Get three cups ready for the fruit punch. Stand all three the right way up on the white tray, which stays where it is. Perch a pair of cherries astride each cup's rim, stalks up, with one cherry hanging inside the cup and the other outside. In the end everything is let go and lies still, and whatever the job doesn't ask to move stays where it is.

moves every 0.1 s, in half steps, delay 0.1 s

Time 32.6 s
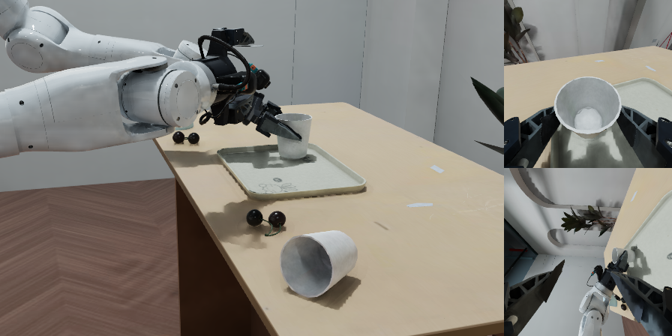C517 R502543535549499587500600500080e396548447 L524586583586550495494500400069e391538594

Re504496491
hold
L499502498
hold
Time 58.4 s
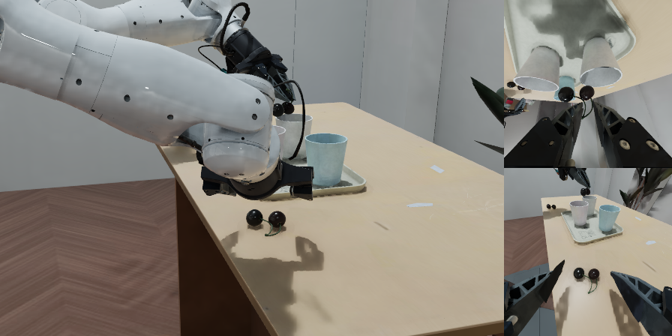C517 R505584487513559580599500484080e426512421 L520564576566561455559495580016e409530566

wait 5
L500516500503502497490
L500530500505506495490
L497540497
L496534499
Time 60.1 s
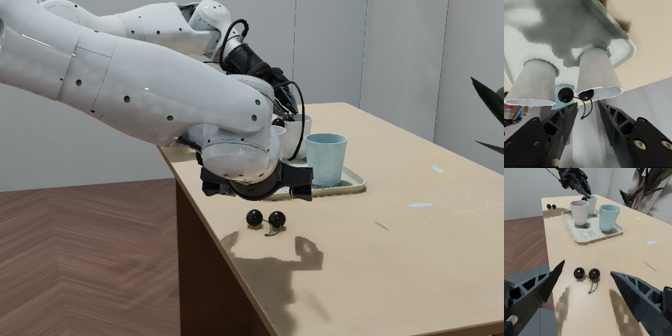C517 R505584487513559580599500484080e426513421 L520572577566560455561491579033e407532569

L499502496
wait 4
R502516509 L487490509
R506532518500504500500 L477480517
R503544519 L468470527
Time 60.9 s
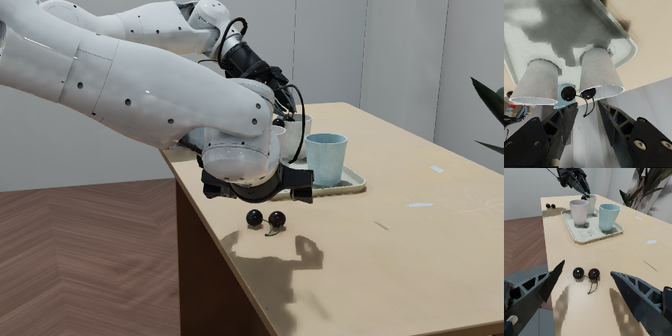C517 R506586488514558580599500483080e427514422 L519570577566560454562492578033e407533569

R500548515499504502500 L461468529
R500542506 L463470530
R497532503 L469474525e472522520
R500516500498500499467 L483486516e477516523
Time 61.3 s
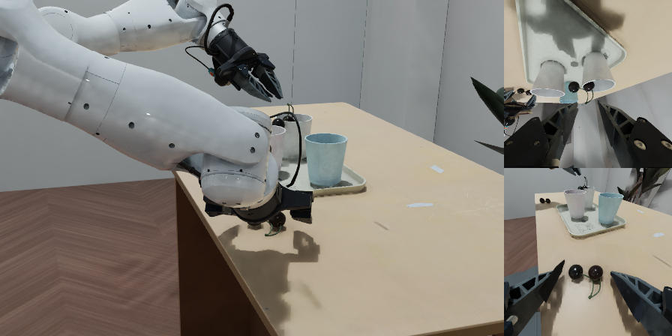C517 R506595491516558580598500481080e428518426 L511563582566559454561492578033e403536570

R500506500498500499467 L491502510
R500500500500500500480 L498504501
R498500499500500500487
R498500499500500500487
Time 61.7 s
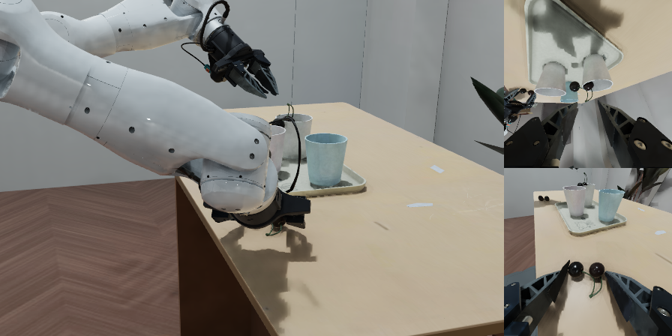C517 R506595491516559579598500480061e428518427 L510563583566560455562492578033e401537572

R500500500500500500487
hold
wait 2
R500478500 L482506514507504496500
R500458500 L462514525517510492500
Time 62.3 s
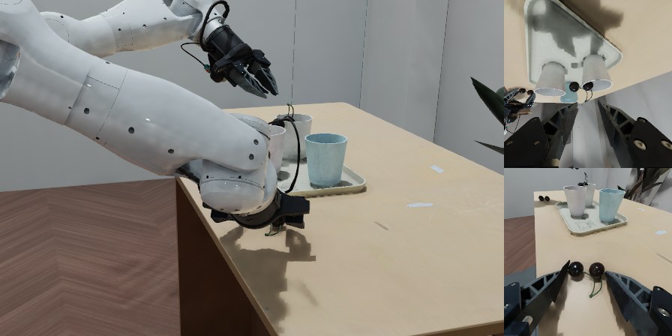C517 R506595491515559579598501481061e427517425 L509563584566560455562489577033e399538573

R507434504495496488490 L453520529535524484500
R510424509491492477490 L454520527549536478500e444528548
R522430528479482453490 L454520527562546475500e438524563
R533450542466476433490 L450526535574552476500
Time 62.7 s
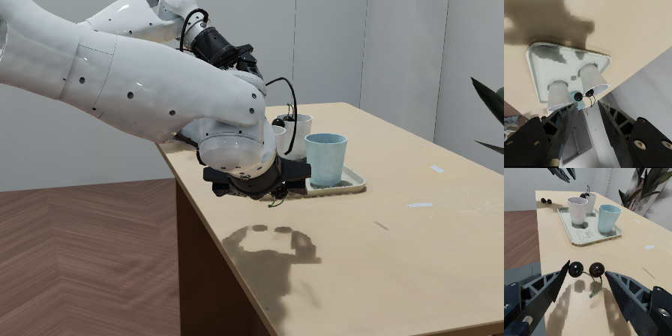C517 R508584492520562576598487485061e426512420 L501566589566563459572461557033e392542578

R532456558459468425490 L451522531574556476508
R532462560453464426490 L451522531572558475508
R533464564446462430490 L451524531571560479505e437494577
R536466567443462434490 L451524531571562481500e435486582
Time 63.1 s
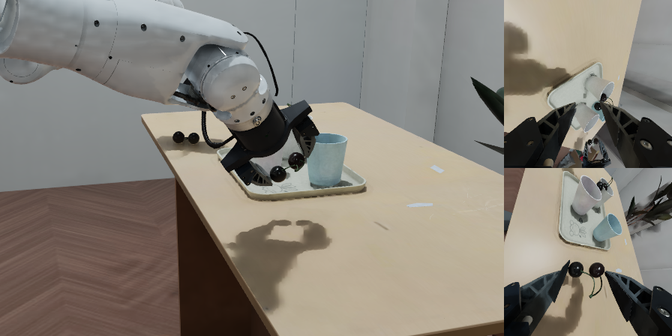C517 R516577500540570559577439520061e427508419 L492569595564569467572431495041e380544590

R537464574439458439490 L450524535572564484500
R535466573434458444490 L450524533572564486500
R537464574431458449490 L451520529569566487500e444458581
R536466575428458452490 L450522526567568488500e442440595
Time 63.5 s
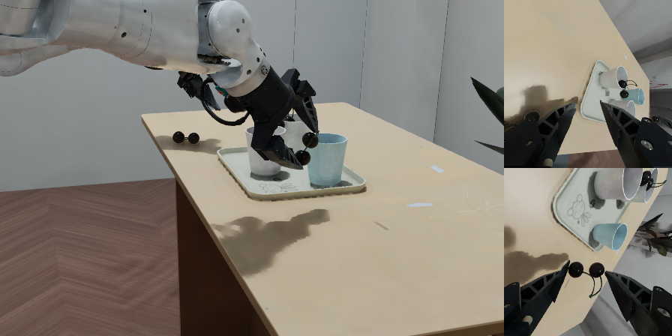C517 R525572512559573535530441575061e437506430 L483573601561576477539446426041e367538607

R539468574426458460490 L446524533568568493500
R537472572424460468490e556486603 L446526532567568495500
R540472568436468475490e545486605 L448522532557560496500e467392587
R536480569449476483490 L445522535548552500500e473394574
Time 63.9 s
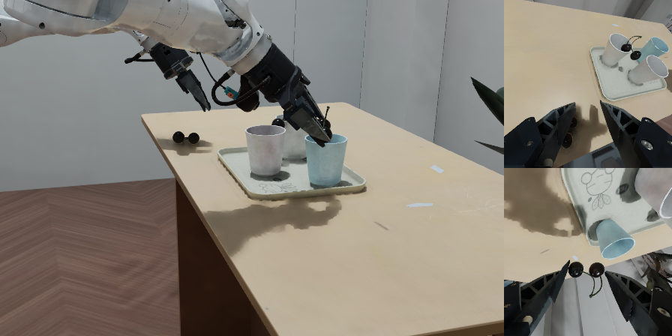C517 R532568523569571515498481598061e447504445 L474577606558580484499481402041e359526622

R525506546468486490490 L453530537531532502500
R511528528485492494490 L464536526514514502500
R502528507494496498490 L482526514506504502500
R497514503 L492512506
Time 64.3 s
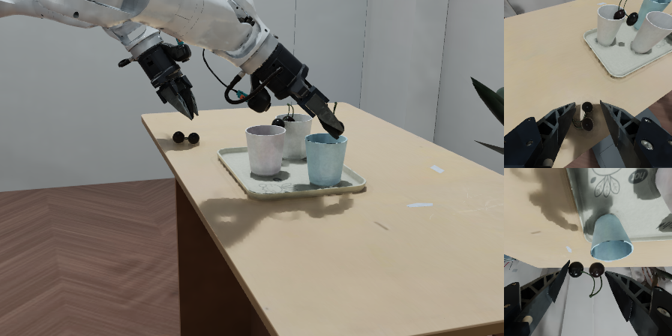C517 R536570530573568508488502599061e451503459 L466583611555583488478500402041e355513630

hold
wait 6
R498514501502504501490
R495530503506506500490
R493534502504504499490
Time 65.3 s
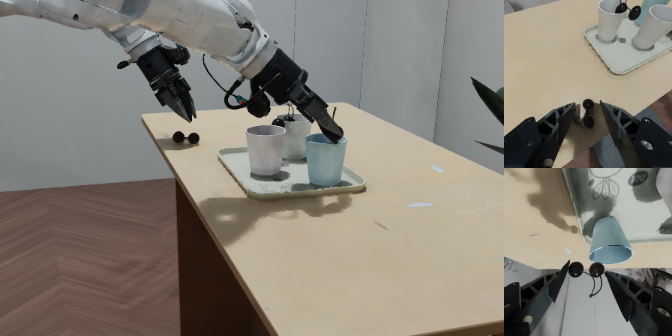C517 R536572531573567508490499599061e451505460 L466583612555583488478500402041e355513630

R496532499
R498524499
R498522499
R498512499500500500516
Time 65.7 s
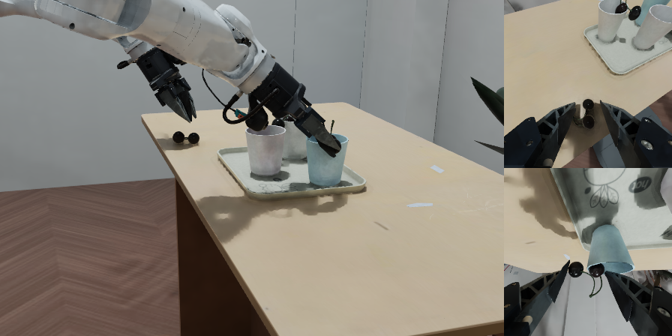C517 R536577531574567508491499600061e450507461 L466583612554583488478500402041e355513630

R498506499500500500516
R501502498500500500512
hold
hold
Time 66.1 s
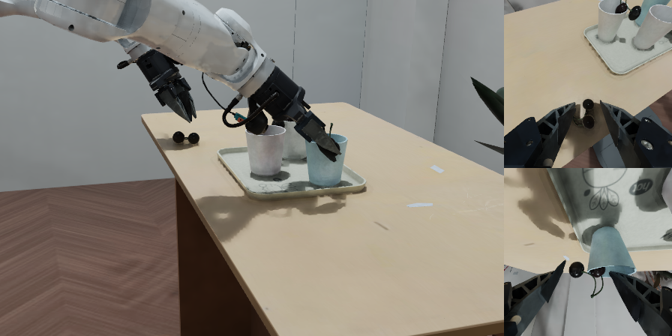C517 R536578531574567508490499600076e450508461 L466583612554583488478500402041e355513630

hold
R486488496 L507520498
R474476495 L514538495
R464464497 L511552490498502499500
R462456496 L510554492
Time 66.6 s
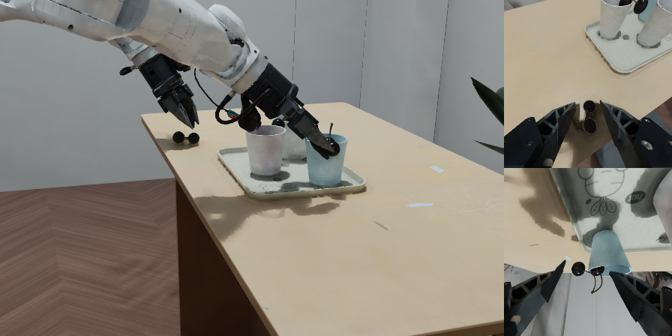C517 R531575530573568507491500600076e450507458 L468589612555583488478501402041e357516629

R463458499 L503546495
R469462498 L502532494
R484476500 L501516496500502500470
R498488499 L501506496500502500470e507492504
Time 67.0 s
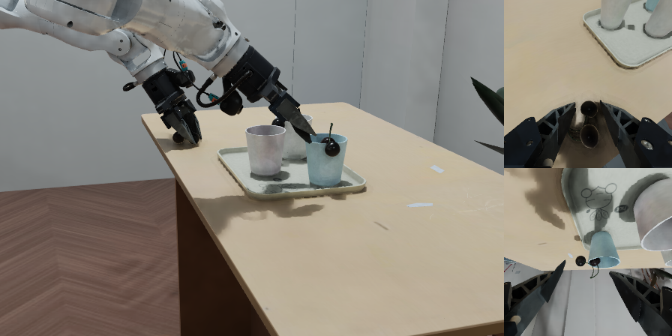C517 R525569530573567508490499600076e449505454 L469596611555583488478501403035e358519627

R502496499 L501500498498500499482e505490505
R502496499 L499500504500500500486
R502496499 L499500502500500500486
R502496499 L500500500500500500486
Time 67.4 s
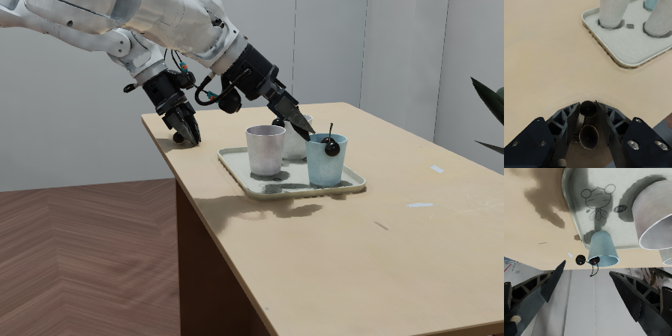C517 R525569530574567508490499600076e449505453 L469597611555583487477500403026e359518627

hold
hold
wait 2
L500488500499492502490
L499478502499484502490
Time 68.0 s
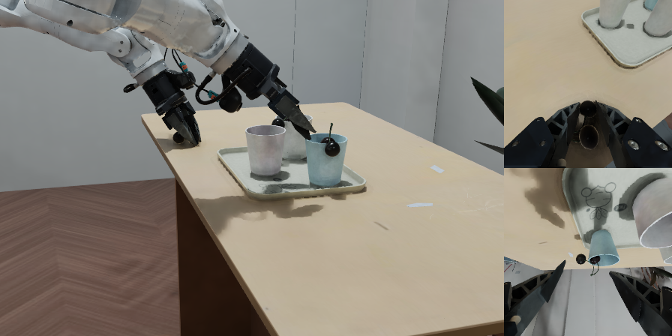C517 R525568530574567508490499600076e449505453 L469596611554583488478500402026e359518627

L502476501499470502490
L498484499499456504490
L499490496499456502490
L498496499498458501490e504530478
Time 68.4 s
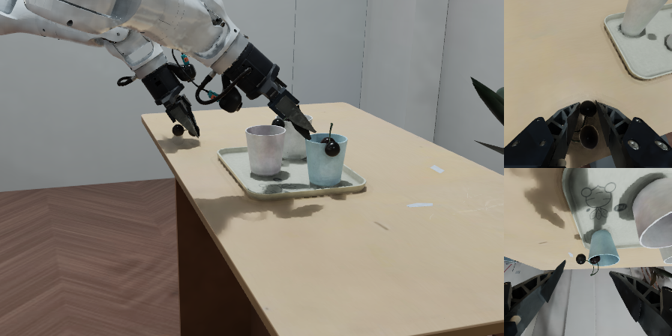C517 R525568530574567508490499600076e450505453 L468592614553584506508502400026e358523624

L498500501498460499490e508520484
L500500506501464498490
L501504496499468498490
L501506498499468498490
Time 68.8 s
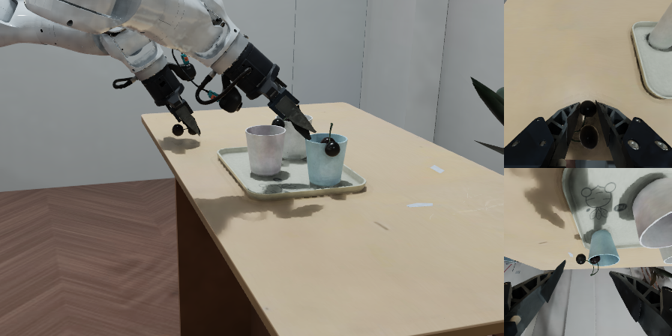C517 R525568530574567508490499600076e450505453 L468593616550584521536502407026e359529619

L502510494499470496490
L502512494499472496490
L499518496501484498490
L501520496
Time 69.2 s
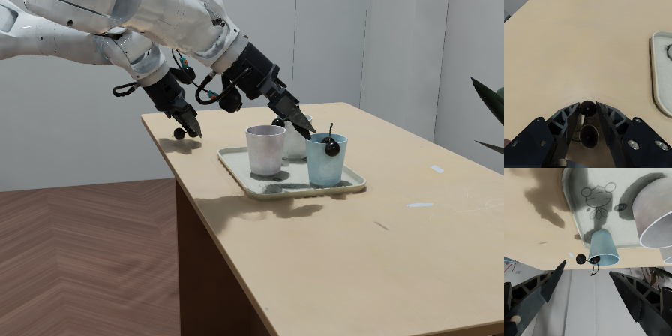C517 R525568530574567508490499600076e450505453 L468594616548583529552500414026e361534614

L499514498500500500518
L497508495498500501518
L499502498498500499513
hold
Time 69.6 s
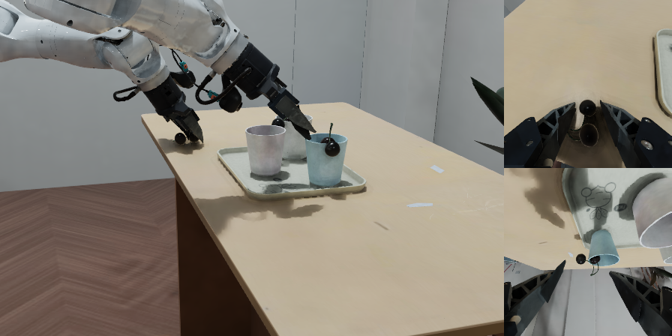C517 R525568530574567508490499600076e449505453 L468596615548583530553500415042e361535613

hold
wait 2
R501492480500498500500 L487478493
R505486458500494500500 L475454485
R511480435501484498500 L472450482497524503489
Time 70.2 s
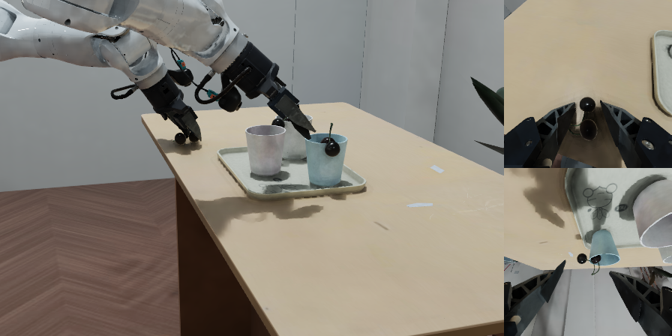C517 R525567526573567510488498599076e448503447 L465592614548583529553500415042e358532615

R511476426501474496500 L473456485494550507489
R512472406500468494500 L476466504495572503494
R512470398500464492500 L480476513496586501500
R515470392501464490500 L472488522496596499500e482362576
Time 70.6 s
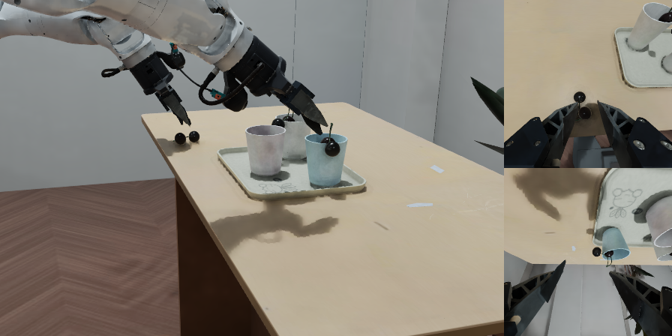C517 R527561512571564530463497593076e440496429 L463585610555584502511495401032e353521625

R515472394501466490500 L467490524493606494500e497376561
R512478404500474492500 L463490532493612486500e504406542
R509490440499490496500 L457496530496592491500e506436526
R507490450499490496500 L445500535497602489500e519466515
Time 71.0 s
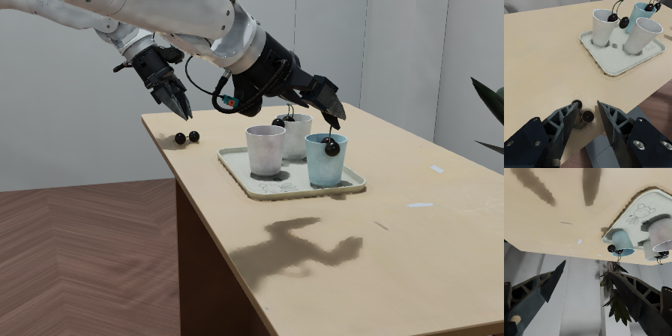C517 R529556496568559544447499585076e430490415 L463582610556578471463493407032e353508632

R503488455501488496500 L449502536494600482500e534496503
R512488437499496496500 L456502536492594475500
R507494467 L469518533494564482500
R504500485 L489530528497530489500
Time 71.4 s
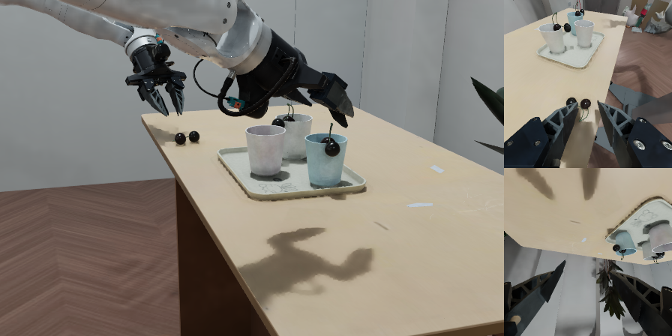C517 R530553488566557548441500581076e426489412 L455583616540569439417499445032e358508632

R499504498 L500518508497510495500
R499504498 L501508502
hold
hold
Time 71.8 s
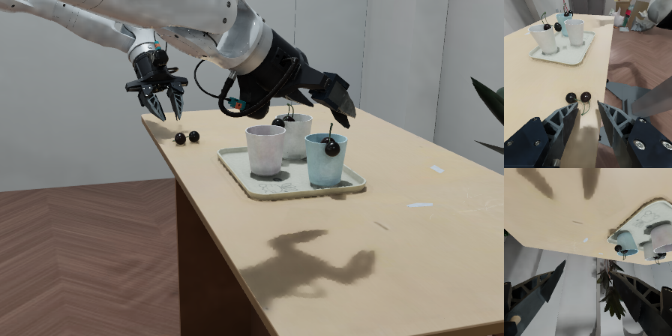C517 R530553488566557548441500581076e425489412 L454585617538567436414500449032e362511631

hold
L505516495
L509530490
L510540486498502499500
L509544488
L506538491
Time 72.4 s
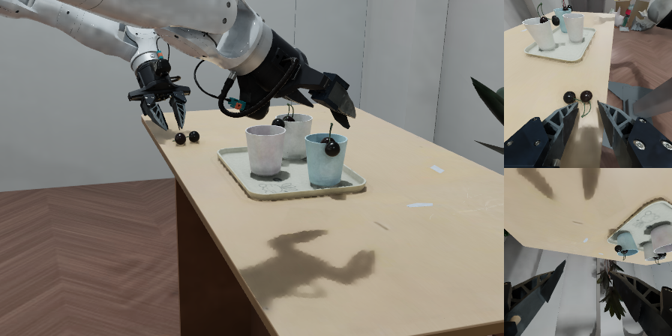C517 R530553488566557548441500581076e425489412 L456592615538567436414500449032e365514629

L503530495
L502522499
L502516501
L502508501502500499467
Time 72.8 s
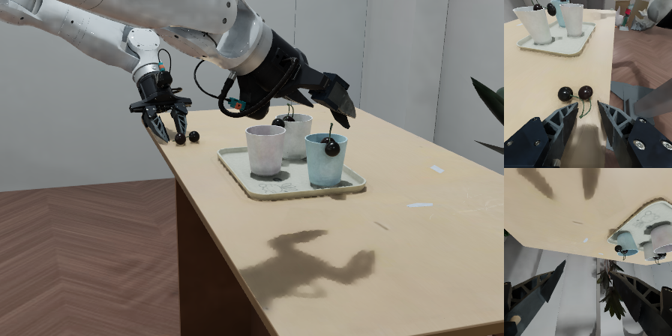C517 R530553488566557548441500581076e425489412 L456597614538567435414500449032e368517627

L500502500502500499467
L498502499500502500482
L498502501499500502484
L498502501499500502485
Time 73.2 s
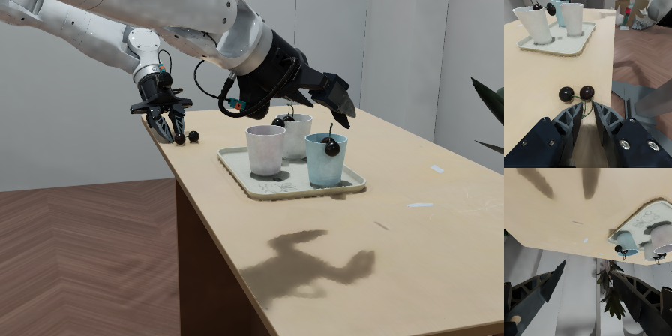C517 R530553488566557548441500581076e425489412 L457597614538567436414500450016e368517627

L498502501500500500485
hold
L498482499
L498462499
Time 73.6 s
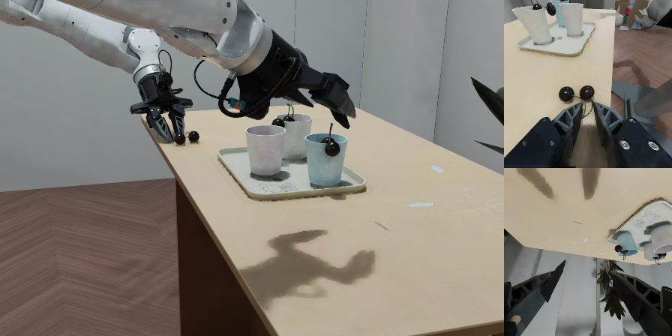C517 R530553488566557548441500581076e425489412 L456596614537567436414500450016e367516628

L507436496503502495490
L515420489507504489490
L535428461521514474490
L551442439535520461490
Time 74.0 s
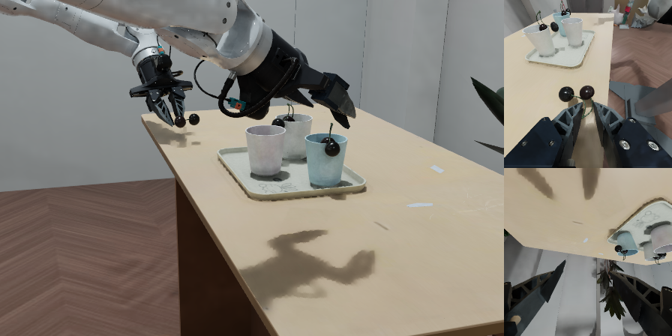C517 R530553488566557548441500581076e425489412 L460584612541569440412512453016e363511631

L558450420548532450490
L558456418560538445490
L558458412565540447490
L560458410570540452490
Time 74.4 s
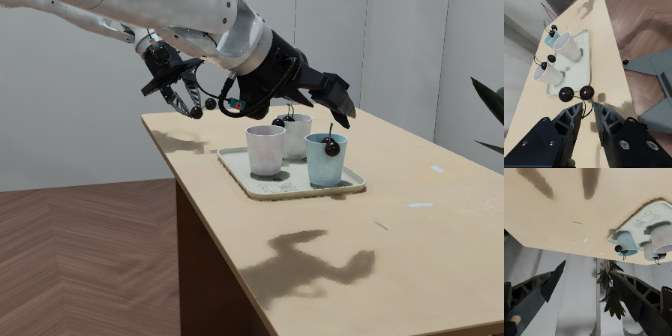C517 R530553488566557548441500581076e425489412 L471577599554573458416552484016e361508632

L564458405573542457490
L567458402574542461490
L566460404576542468490
L566462404579540473490
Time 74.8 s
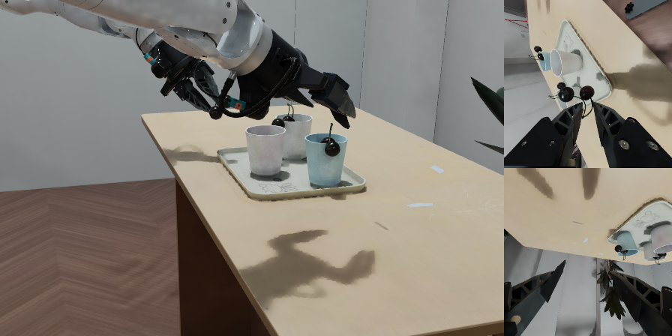C517 R530553488566557548441500581076e425489412 L486570582568572486442564550016e373512628

L568462404580538479490
L567462402582538486490
L567464410579532491490
L563468415571528496490
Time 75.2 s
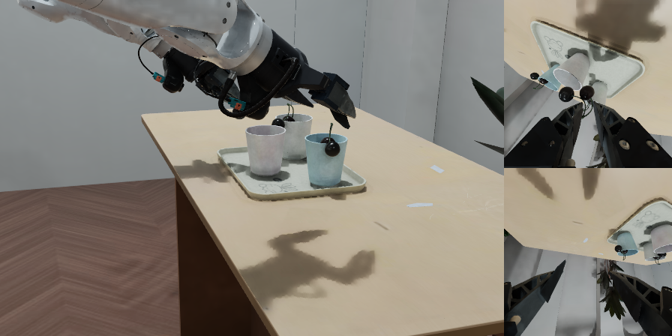C517 R530553488566557548441500581076e425489412 L499563565575565510466525591016e395514616

L559472422554520499490
L558476428539514500490
L539502452521508499490
L519528476508502500490
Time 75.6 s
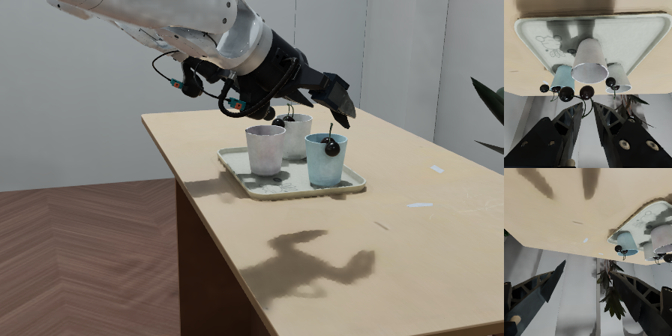C517 R530553488566557548441500581076e425489412 L509560552577560520477497597016e410512603

L505526495
L501508496
hold
hold
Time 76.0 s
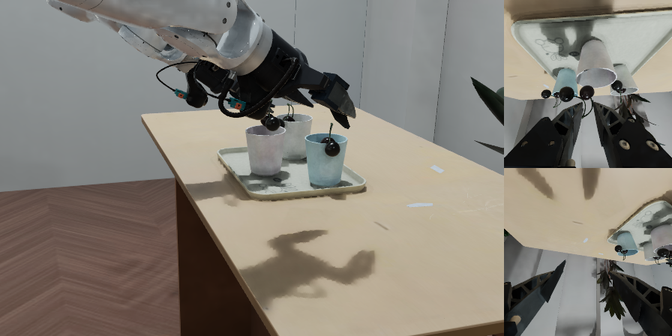C517 R530553488566557548441500581076e425489412 L509564551576561522476495597016e412513599

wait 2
L501512496504502499490
L502526492507504498490
L498532491
L497530495
L499524498
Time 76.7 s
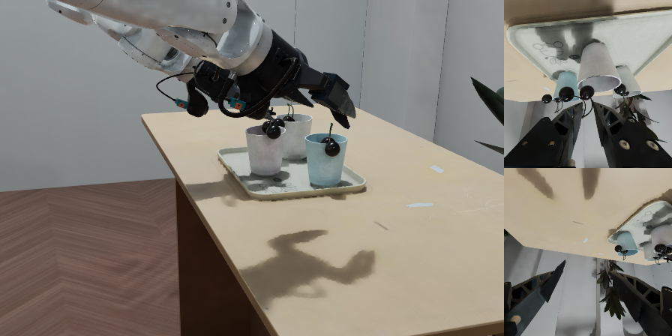C517 R530553488566557548441500581076e425489412 L510569550578559522478493597016e412514597

L498522499
L498514499502502501519
L498506499502502501519
L498502499499500502515
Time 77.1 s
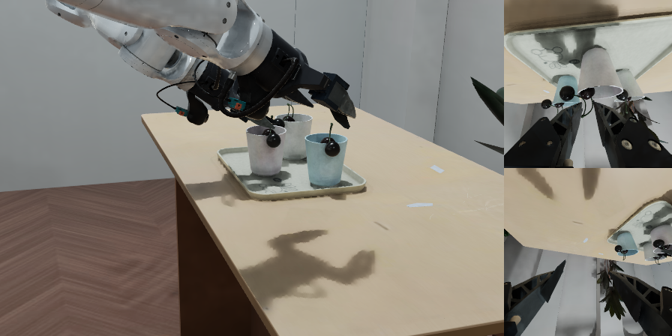C517 R530553488566557548441500581076e425489412 L510571550578559522478492597032e412515597

hold
hold
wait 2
L481486495
L461472490
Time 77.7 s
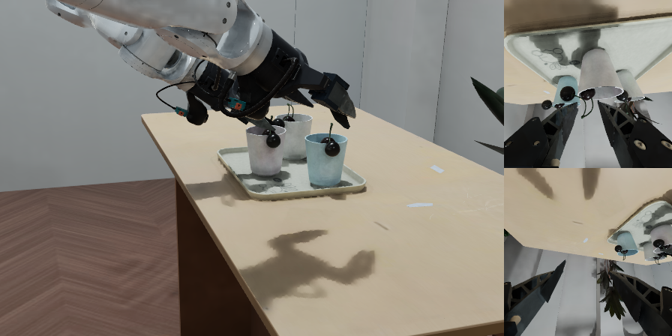C517 R530553488566557548441500581076e425489412 L509571550577560522478492597033e412515597

L447456482
L439448480
L443452481
L451460483
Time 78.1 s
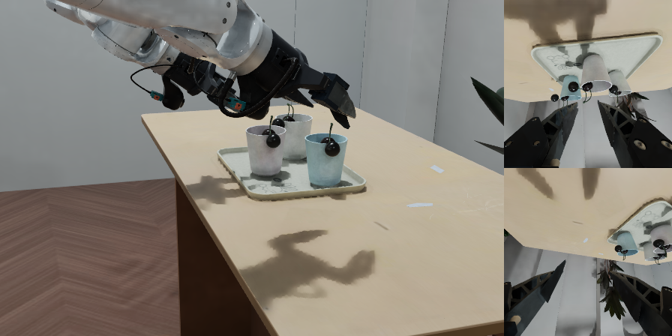C517 R530553488566557548441500581076e425489412 L497562546577560522478492597033e410514601

L473478491
L493492496
L499498504
hold
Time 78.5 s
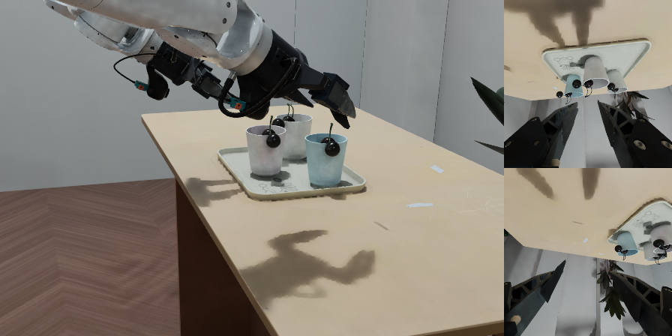C517 R530553488566557548441500581076e425489412 L493559545577560522479492597033e410514602

hold
hold
hold
hold
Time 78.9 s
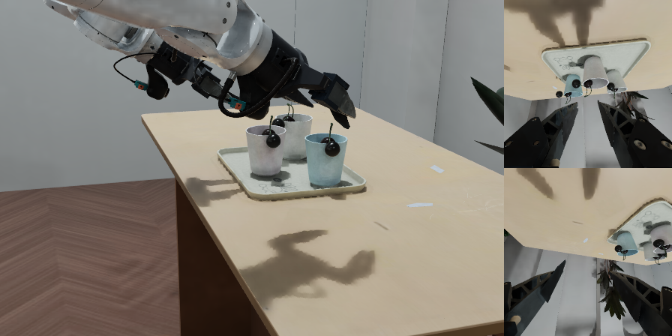C517 R530553488566557548441500581076e425489412 L493559545577560522478492597033e410513602

hold
hold
hold
hold
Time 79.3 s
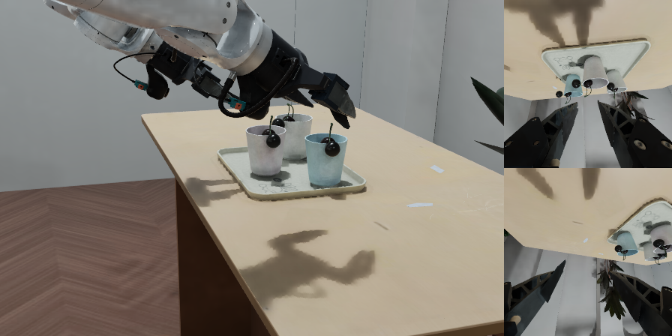C517 R530553488566557548441500581076e425489412 L493559545577560522478492597033e410513602

hold
hold
hold
hold
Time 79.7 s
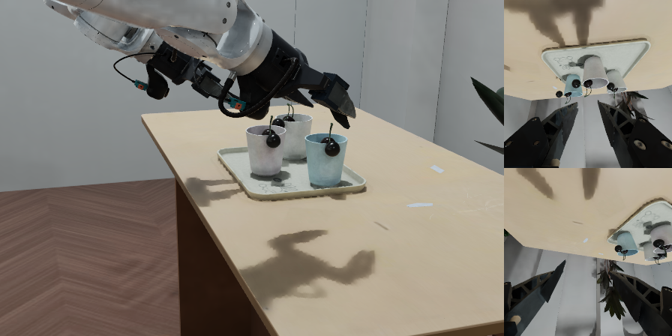C517 R530553488566557548441500581076e425489412 L493559545577560522478492597033e410513602

done
